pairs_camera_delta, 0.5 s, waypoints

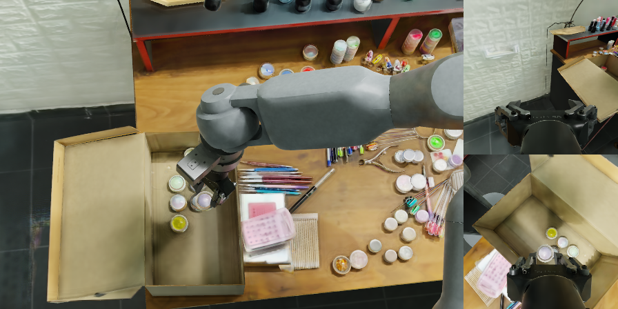R -52 88 1106, -17 48 86, -72 -66 23, 36. L -561 206 917, 23 -54 81, 96 28 -9, 102. Camera 1201, 0 -32 -95

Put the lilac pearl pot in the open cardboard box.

R: position x=-15 y=+39 z=+53 rotation rx=-0.2 ry=-0.2 rz=-1.2 grip=-7
